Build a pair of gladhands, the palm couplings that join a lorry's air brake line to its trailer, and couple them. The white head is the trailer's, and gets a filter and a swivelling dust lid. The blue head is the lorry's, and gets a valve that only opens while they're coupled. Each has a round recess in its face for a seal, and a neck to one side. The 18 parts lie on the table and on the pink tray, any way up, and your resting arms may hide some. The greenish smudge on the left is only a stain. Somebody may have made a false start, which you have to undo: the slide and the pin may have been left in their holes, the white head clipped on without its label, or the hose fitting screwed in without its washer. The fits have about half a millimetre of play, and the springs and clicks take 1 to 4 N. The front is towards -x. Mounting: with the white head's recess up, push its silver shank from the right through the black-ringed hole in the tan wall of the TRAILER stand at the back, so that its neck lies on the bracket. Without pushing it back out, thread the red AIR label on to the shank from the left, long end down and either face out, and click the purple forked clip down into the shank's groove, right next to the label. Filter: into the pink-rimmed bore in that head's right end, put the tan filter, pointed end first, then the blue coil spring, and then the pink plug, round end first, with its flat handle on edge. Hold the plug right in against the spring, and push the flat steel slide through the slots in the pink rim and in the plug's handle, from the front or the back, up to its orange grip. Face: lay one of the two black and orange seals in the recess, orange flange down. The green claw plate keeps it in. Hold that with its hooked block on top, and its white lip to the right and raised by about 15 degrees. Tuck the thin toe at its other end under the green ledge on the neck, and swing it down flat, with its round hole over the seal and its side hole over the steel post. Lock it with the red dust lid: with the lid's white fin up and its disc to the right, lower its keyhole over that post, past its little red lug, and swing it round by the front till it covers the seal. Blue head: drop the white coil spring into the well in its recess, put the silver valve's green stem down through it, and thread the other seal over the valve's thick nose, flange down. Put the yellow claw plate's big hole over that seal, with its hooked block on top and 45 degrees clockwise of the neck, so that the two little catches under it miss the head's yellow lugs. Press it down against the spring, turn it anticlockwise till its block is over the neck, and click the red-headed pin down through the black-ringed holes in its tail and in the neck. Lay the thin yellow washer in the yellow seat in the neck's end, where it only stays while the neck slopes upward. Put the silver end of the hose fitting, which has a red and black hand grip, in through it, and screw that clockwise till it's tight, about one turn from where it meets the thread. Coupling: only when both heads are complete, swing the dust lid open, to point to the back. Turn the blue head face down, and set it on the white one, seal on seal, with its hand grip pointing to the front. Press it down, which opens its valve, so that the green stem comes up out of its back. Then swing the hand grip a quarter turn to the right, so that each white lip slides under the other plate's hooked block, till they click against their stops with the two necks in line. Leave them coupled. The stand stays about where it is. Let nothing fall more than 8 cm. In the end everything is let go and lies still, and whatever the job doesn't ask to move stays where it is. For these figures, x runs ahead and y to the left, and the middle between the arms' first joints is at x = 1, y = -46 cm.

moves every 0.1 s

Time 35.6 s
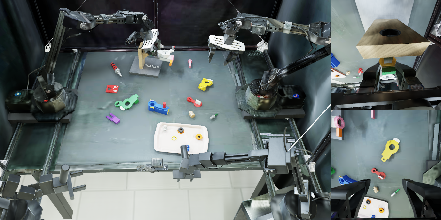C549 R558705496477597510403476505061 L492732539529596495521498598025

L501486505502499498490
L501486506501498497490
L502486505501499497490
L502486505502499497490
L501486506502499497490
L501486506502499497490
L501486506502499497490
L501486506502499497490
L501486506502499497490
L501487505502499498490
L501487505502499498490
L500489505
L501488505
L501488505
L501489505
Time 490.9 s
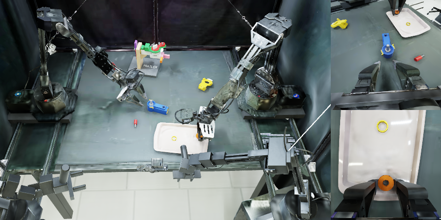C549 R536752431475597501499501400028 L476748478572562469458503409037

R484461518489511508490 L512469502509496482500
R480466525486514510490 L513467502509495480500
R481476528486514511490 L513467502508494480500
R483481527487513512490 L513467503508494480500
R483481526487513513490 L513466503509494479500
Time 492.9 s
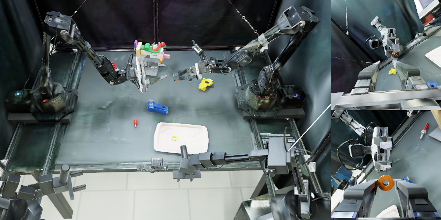C549 R509709477404527504477427435028 L500706483599483501511563423038

R499495515500507509490 L501497498
R499497513500506508490 L501497498
R500498512501505508490 L501497498
R500499510501505506490 L501497498
R501501508501504505490 L501497498
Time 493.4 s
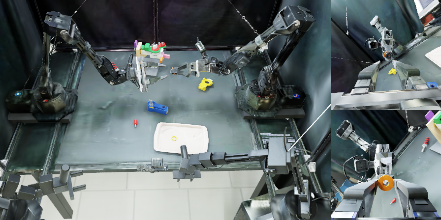C549 R508704482402513512482424437028 L500706483599483501511563423038

R499502505501504506490 L501497499
R497503503502504508490 L501498500
R496502502503505510490
R498502499502503507490
R500503498502501503490
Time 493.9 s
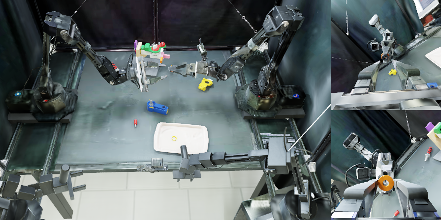C549 R506703484402500519488424437028 L500706483599483501511563423038

R501504499
R501504499
R501504498
R501504498
R501504498
R502503499
R502503498
R502503498
R502503498
R502503498
R502503498
R502503498
R502503499
R502503498
R501502499 L505498500
R500501499 L509497501
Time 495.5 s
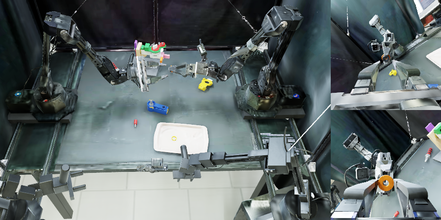C549 R506704484402500519488424436028 L501705483598482501512563423038

R500500499500500500490 L510498501
L507501501
L506502501
L507502501
L508501501
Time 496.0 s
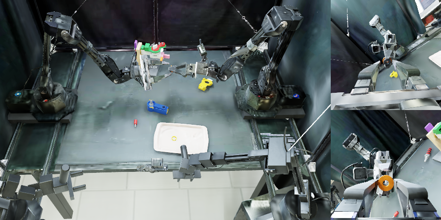C549 R506704484402500519487424437028 L505703484598482501512563423038

L508500501
L506501501
L504503500
L502504500
L501503500
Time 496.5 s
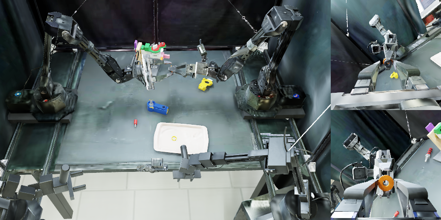C549 R506703484402500519488424436028 L506703484598482501512563424038

L501503500
L501503500
L500504500
L500503500
L500503500
L500504500
L500503500
L500503500
L500503500
L500503500
L500503500
L500503500
L500502500
L500502499
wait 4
L500500500500500500462
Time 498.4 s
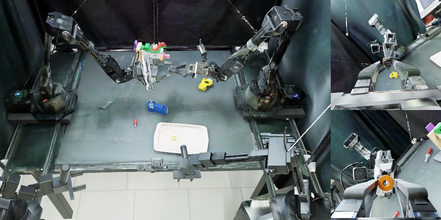C549 R506703484402500519488424436028 L507703484598483500512563423031

L500500500500500500462
L500500500500500500476
L500500501500500500477
L500500500500500500477
L500500501500500500477
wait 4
R500501500500500500514
R500501500500500500514
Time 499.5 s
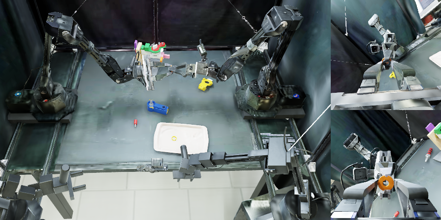C549 R506703484402500519488424436034 L507704483598483500511563423023

R500501501500500500512
R500501501
R500501500
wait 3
R500501502
hold
hold
R508501500
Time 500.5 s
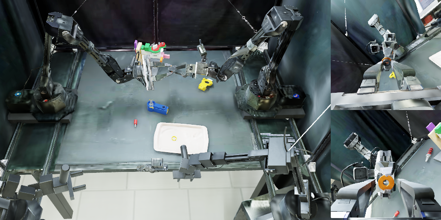C549 R506704484402500518488424436040 L507704483598483500511563423023

R517501499
R524499497
R526499496
R517490510497504501500
R508482524494507500500
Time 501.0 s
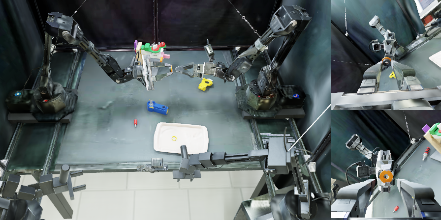C549 R514702484402500520487423438040 L507704483598483500511563423023

R503484525494507500500
R501486531492509498500
R500486535490510497500
R500485537489511497500
R503488538487511495500 L498498497499500506490
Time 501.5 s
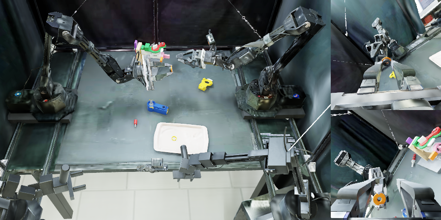C549 R515698496405508531476417449040 L507704483598483500511563423023

R505491540485511493500 L497497495499500512490
R504494530489508495500 L496493494499500509490
R506498527488508494500 L495498492499501512490
R508501526486508492500 L495504489499501518490
R511506528483509490500 L493507488498501522490
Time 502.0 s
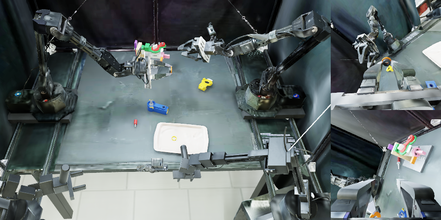C549 R519699510413529540459413474040 L506705483600506501497564423023

R513509527482508489500 L492509489498501522490
R513513521482507488500 L492510490498501522490
R513515518483506488500 L493510491498500522490
R513518513482505488500 L492510491498500521490
R512521510482505487500 L492510490498500521490
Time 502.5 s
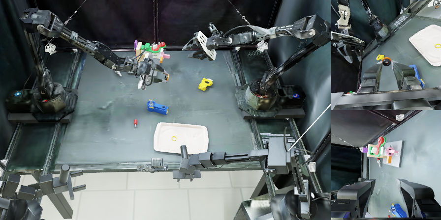C549 R526708516425556535441419503040 L502713480591542501475556421023

R513522508482505487500 L491511491498500521490
R513522506482504487500 L491510491499500521490
R514523503481504487500 L490510492499500522490
R514523502481504488500 L490509491499500521490
R514522499481504488500 L489509492499500521490
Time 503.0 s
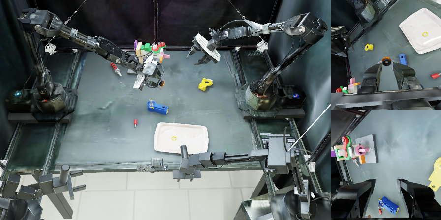C549 R532719516439576521428435525040 L497720478573568501460544420023

R514521498481504489500 L489512492499501522490
R514520496480504489500 L489515492499501523490
R513519495480504489500 L489514492499501523490
R514518494480504489500 L489513491499501523490
R514517493480503489500 L489512491499501522490
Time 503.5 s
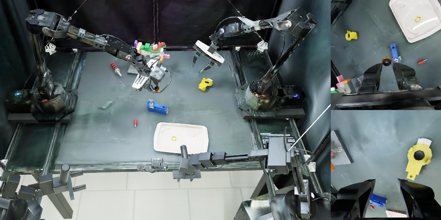C549 R539729513455589498419460543040 L491727477545589500448526419023

R514515491479504490500 L488511491499501522490
R514514491479504490500 L489510491499500522490
R513514489479504490500 L490510492499500522490
R511512490481503491500 L491510492499500521490
R507508493486503494500 L494506493499501515490
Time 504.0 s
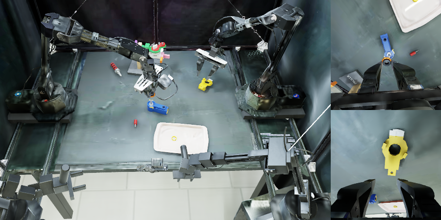C549 R546738506470590469416491554040 L485733475509600499442505418023

R503507495491503496500 L497505494500501508490
R499507497495502498500 L500505495500501504490
R498506497497502499500 L501505495
R498506497497502499500 L501504495500501502490
R498506496497502499500 L501504496
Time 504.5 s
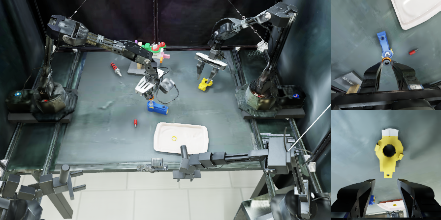C549 R547741505472589463417498556040 L484737474502600499442500418023

R499507495497501499500 L501503496500501502490
R499507494497501499500 L501503496
R500505495 L501502496500501501490
R500503495 L501499496
R501501496 L502497496
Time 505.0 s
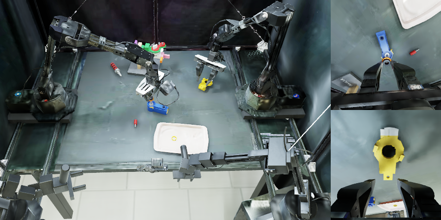C549 R546743504473588462418499557040 L484739474499600499442499418023

R501500497 L502497496
R501500498 L502497496
R502500497 L501497496
R501500498 L501496496
R501500498 L501496496
R502500497 L501496497
R501500497 L501496497
R501500498 L502496498
R501500498 L502496498
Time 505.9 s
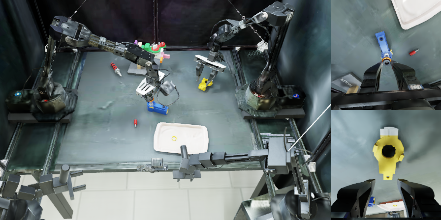C549 R546743504473588462418499557040 L484739474499600499442499419023

R501500498 L501497498
R501500498 L500498498
R501500498 L500498498
R501500498 L500498498
R501500498 L500498498
L500498498
L500498498
L501497498
L500498498
L500498498
L500498498
L500498498
L500498498
L500498498
L501497498
L500498498
L500498498
L501498498
L500498498
L500498498
L500498498
L501500497499500499490
L501502496498500499490
L501501497
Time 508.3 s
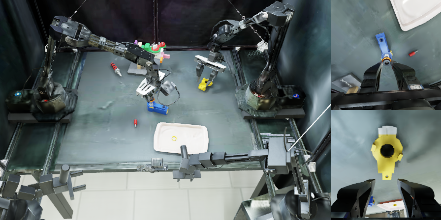C549 R546743503473588461418500557040 L485738473501600498442499418023

L499501498
L498501499
L498501499
L498501499
L498502499
L498501499
L498501499
L498501499
L498501499
L498501499
L498501499
L498501499
L498501499
L498501499
L498501500
L498501500
L498501500
L498501500
L498501500
L498502500
L498501500
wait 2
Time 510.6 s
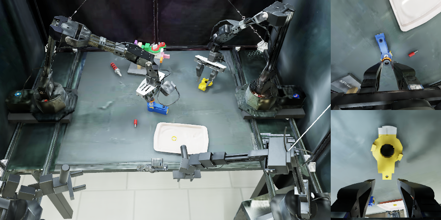C549 R546743503473588461418500557040 L485739473501600498442498418023

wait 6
L500502500
L500503500
L500506500
L500506499
L500507499
L500508499
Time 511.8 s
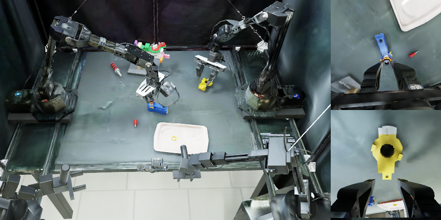C549 R546743503473588461418500557040 L485740473501600498442499418023

L499507499
L500505499
L500503499
L500503499
L500502499
L500503499
L500502499
L500502499
L500503499
L500502499
L500503499
L500503499
L500502499
L500502499
L500502499
L500502499
L500502499
L500502499
hold
R499505498 L500504500
R497508497 L500506500
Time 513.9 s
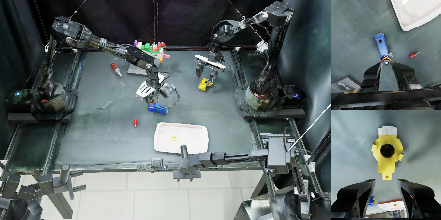C549 R546743503472588461418500557040 L485742473501600498442498418023

R497511494 L499507500
R497511494 L499507500
R499511495 L499506500
R499510495 L500505500
R499509495 L500505500
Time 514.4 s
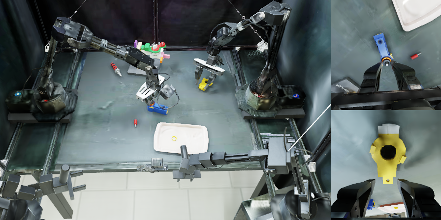C549 R545747502472588461418499558040 L485744473501600498442498418023

R499510494 L499506500
R499508495 L499504500
R500505497 L499503500
R501503498 L499502500
R502503498
R501502498
R501502498
R501502498
R501502498
R501502498
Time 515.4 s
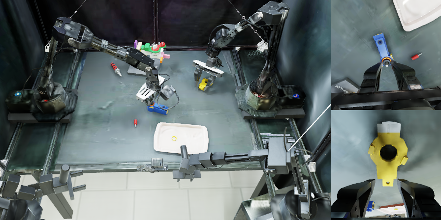C549 R544749501472588461418499557040 L485745473501600498442499418023

R501502498
hold
hold
hold
hold
hold
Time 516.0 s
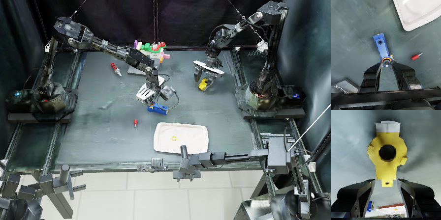C549 R544749500473588461418500557040 L485745473501600498442498418023

R500500500500500500460 L501500500500499500520
R500500500500500500460 L501500500500499500521
R500500500500500500473 L500499500500500500517
R500500500500500500481 L501498500
R501501500500500500481 L501498500
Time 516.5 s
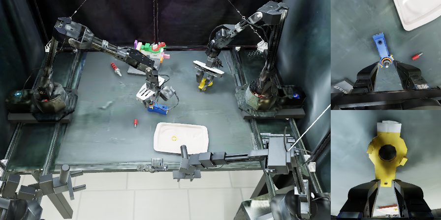C549 R544749500473588461418500557019 L484746473500600498442498418042

R500500500500500500481 L501498500
L501497500
L501498500
L501498500
L501497500
L501497500
L501497500
hold
L502498500
hold
L501498500
hold
hold
L502498500
L502497500
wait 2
R500494500 L501492500
R500487500 L501486500
R494474497499497507490 L502480500
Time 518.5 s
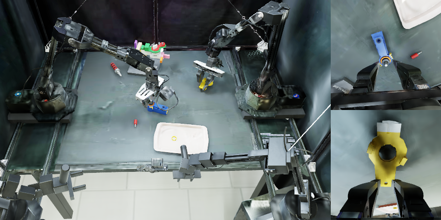C549 R545747499473587459418501557019 L483745473498600498442497418042

R487463496498495514490 L505476500
R487469498499496513490 L506480500500500497500
R485475499499497515490 L505481500500500497500
R482477499499495519490 L505481500
R480475496497494521490 L492479500
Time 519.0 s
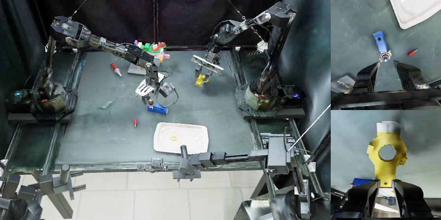C549 R539737496459578453414484549019 L483739473498600498442497418042

R480475494496495521490 L479480499
R481477494496495520490 L466489499
R483478494497496520490 L461499499
R488484497498497515490 L470502499
R487484496497497515490 L485499502499499494508
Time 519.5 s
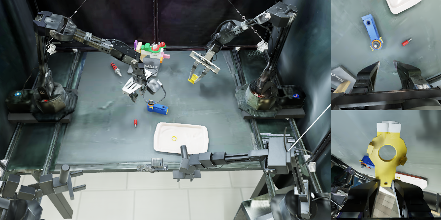C549 R532729493445564446417464542019 L471737473500600498442498418042

R485481495496495518490 L496494504497499489508
R483479493496494520490 L503491506497499483505
R482478493495494521490 L506491509496498480500
R481476493495494521490 L510491509497498478500
R480475493496494522490 L511491508498498477500
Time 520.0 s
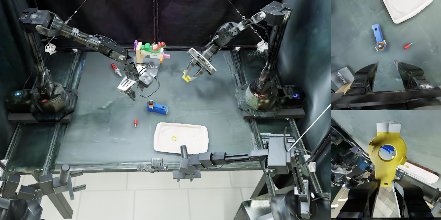C549 R526722489435543437426445538019 L472734474524597493444508418049

R479475493497493522490 L513489508499498477500
R479475492497493523490 L514488509500498477500
R479475493496493523490 L514488510502497478500
R480475493496493523490 L514487512502496478500
R480474493496493523490 L514485511503496478500
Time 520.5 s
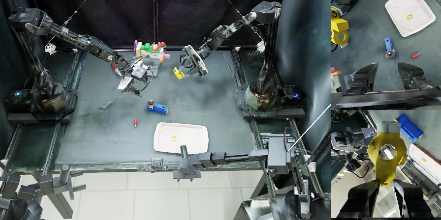C549 R518712484433516427444424534019 L479728477558581494452528417049

R480474492496493523490 L513485513504495478500
R481474492497493523490 L513484514506495479500
R481474492497493523490 L514483515507495479500
R487480496498496516490 L513482514508495480500
R493487500499499509490 L512482513509495480500
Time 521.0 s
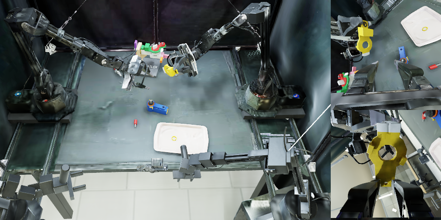C549 R511704480439495421462414534019 L485720483581558506470549418049

R497492503501500505490 L512482512510493481500
R497493503501500504490 L511483511510493482500
R497494503501500504490 L511486509511493483500
R498495503501500503490 L510488509512493484500
R498494503501501503490 L509490506513492485500
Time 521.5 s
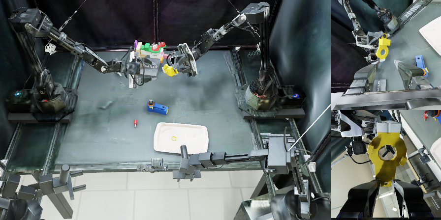C549 R511704480439494421463414535019 L490710488593530522495568427049

R498493503501501504490 L509490504513492485500
R498494502501501503490 L509493500514492486500
R498494502502500504490 L508493499515492487500
R498494503502500503490 L508494494516491487500
R498494503502501503490 L508493490516491487500
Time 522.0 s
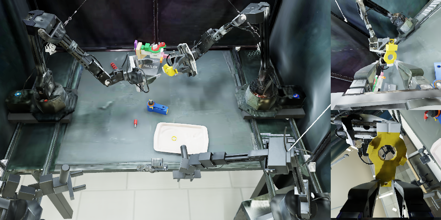C549 R511704480439494421463414534019 L493706487593504537519582445049

R498494503501501503490 L510497486515493489500
R499494502501500503490 L510499486512495491500
R499494502501500503490 L510501488510496493500
R499494502501500503490 L508501490508497495500
R499494502501500503490 L506501493505498496500
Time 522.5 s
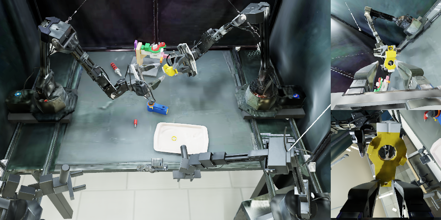C549 R511704480439495421463414534019 L497705482590487542531587461049

R499494502501500503490 L507501496503499498500
R499494502501500503490 L509501499
R499494502501500503490 L510500499502499499500
R499494503501501503490 L510501500
R499494502501500503490 L508502501
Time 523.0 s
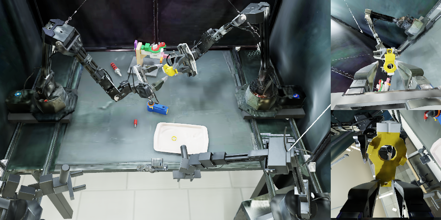C549 R511704480439494421463414534019 L499705481589484543533587464049

R499494502501500503490 L505501501
R499494502501500503490 L503501500
R499494502501500504490 L503501501
R499494502501500503490 L502502501
R498494502501501503490 L502502501
R498494502501501503490 L502502501
R498494503501501503490 L502502501
R499494502502500503490 L502501502
R499494502502500503490 L502502501
R499494503501501503490 L502501501
